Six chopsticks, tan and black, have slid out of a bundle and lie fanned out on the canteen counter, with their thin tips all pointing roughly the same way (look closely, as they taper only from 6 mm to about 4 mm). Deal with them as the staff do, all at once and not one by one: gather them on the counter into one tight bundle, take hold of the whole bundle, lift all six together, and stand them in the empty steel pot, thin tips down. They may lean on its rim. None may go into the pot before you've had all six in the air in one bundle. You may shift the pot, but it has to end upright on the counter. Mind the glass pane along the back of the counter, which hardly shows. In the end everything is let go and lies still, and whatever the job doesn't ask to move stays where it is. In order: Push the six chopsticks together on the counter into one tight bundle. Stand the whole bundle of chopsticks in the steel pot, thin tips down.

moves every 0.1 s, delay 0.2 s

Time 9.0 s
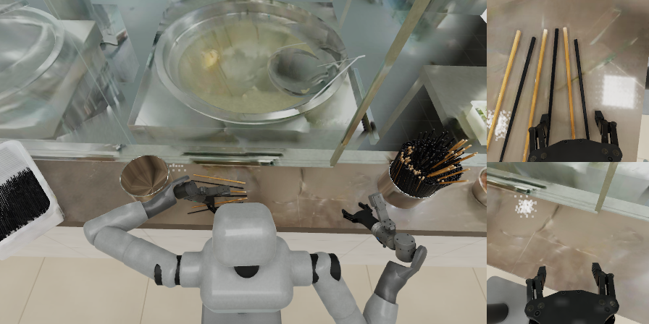C558 R615754359472558577593496537073e601748243 L474797380541589518516512402073e385723321

L501500514500503503500
L501500513500504503500
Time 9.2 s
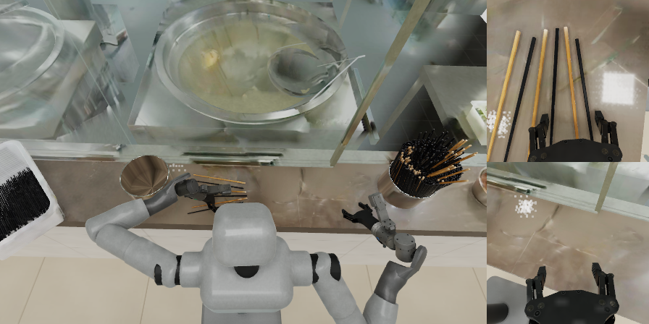C558 R615754359472558577593496537073e601748243 L475797383539590517513512402073e387722324

L501500514500504503500
L501500514500503503500
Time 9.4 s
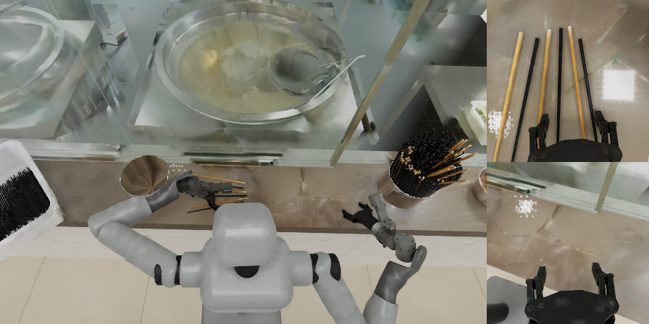C558 R615754359472558577593496537073e601748243 L475797384538591515511512401073e388722326

L501500514500503503500
L501500513500503503500
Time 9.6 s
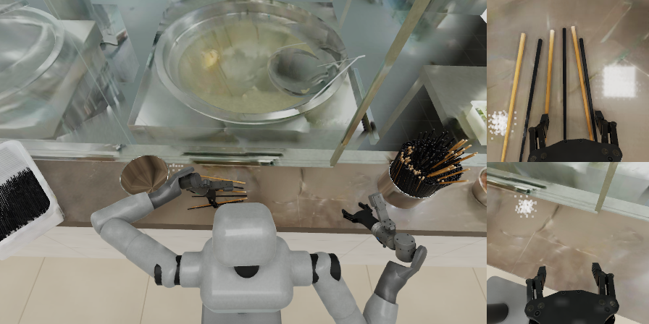C558 R615754359472558577593496537073e601748243 L475797387537592514508512401073e390722329

L501500513500503503500
L501499513500504503500
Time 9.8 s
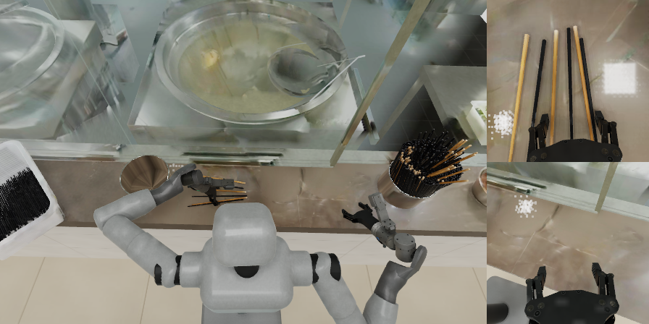C558 R615754359472558577593496537073e601748243 L475797389535593513505512401073e391721332

L501499514500504503500
L501500514501503503500
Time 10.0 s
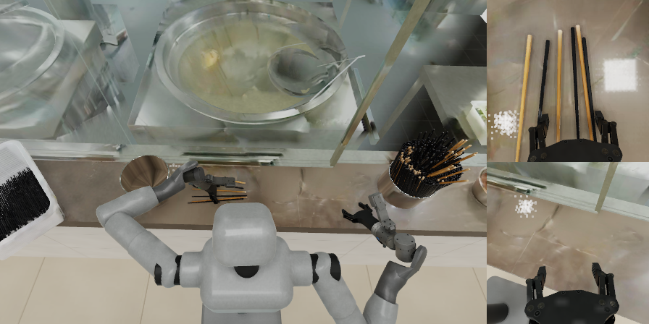C558 R615754359472558577593496537073e601748243 L476797392533594512502512401073e393720334

L500500513501503503500
L500500507
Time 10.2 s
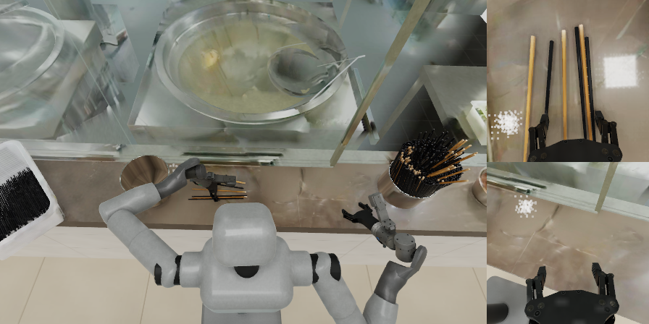C558 R615754359472558577593496537073e601748243 L476797395532594511499512401073e395719337

L500500508500502502500
L500501509500503502500
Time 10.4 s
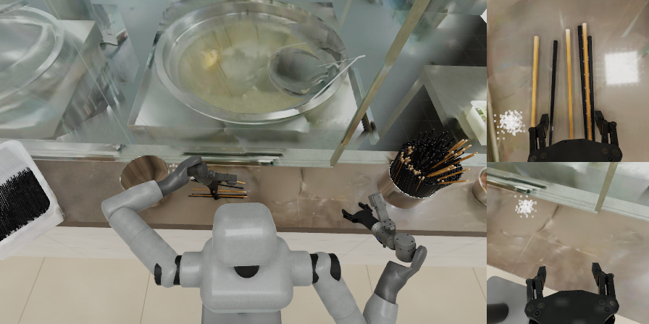C558 R615754359472558577593496537073e601748243 L476797397530595511497513401073e397719339

L500500509500502502500
L500500508500502502500
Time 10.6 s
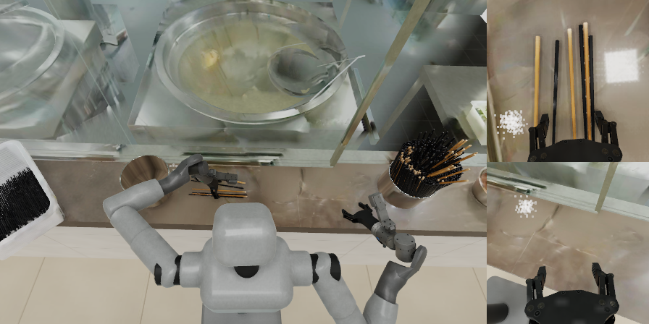C558 R615754359472558577593496537073e601748243 L476797398529595510495512401073e398718340

L500500508501502502500
L500500508500502502500
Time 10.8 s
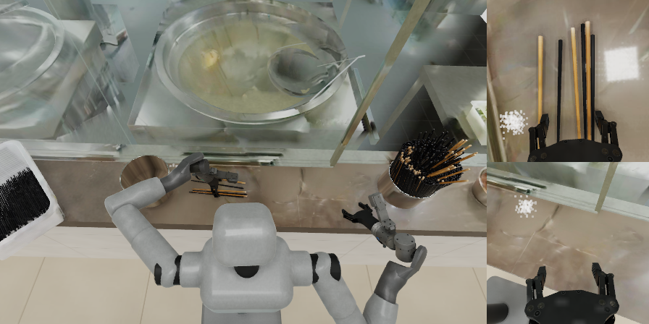C558 R615754359472558577593496537073e601748243 L476797400528596510493512401073e400718342

L500500506
L500499506501501501500
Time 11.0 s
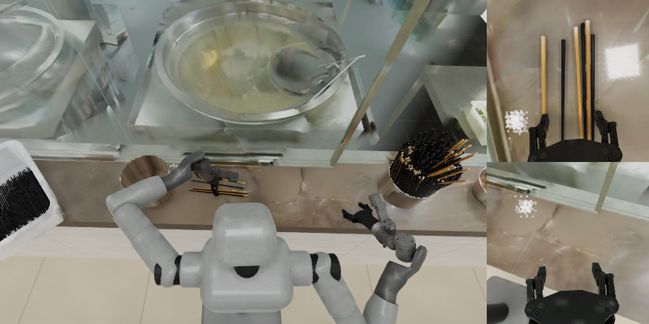C558 R615754359472558577593496537073e601748243 L476797401527596509492512401073e401717342

L499500505501501502500
L500500505
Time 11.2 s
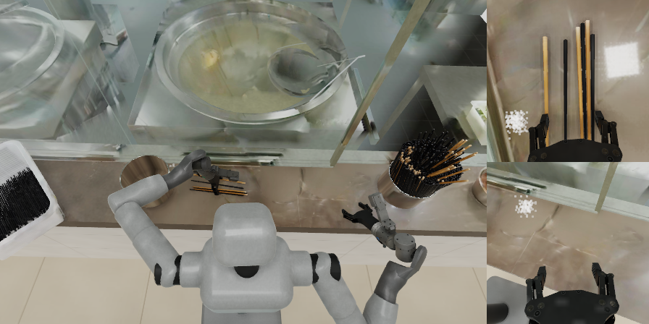C558 R615754359472558577593496537073e601748243 L477797402526596509490512401073e402717344

L500500506500502501500
L499500505
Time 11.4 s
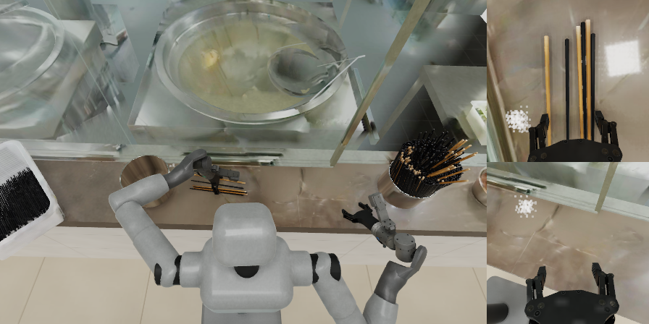C558 R615754359472558577593496537073e601748243 L477797403525596509490512401073e403717344

L499500504
L499501504498501502500
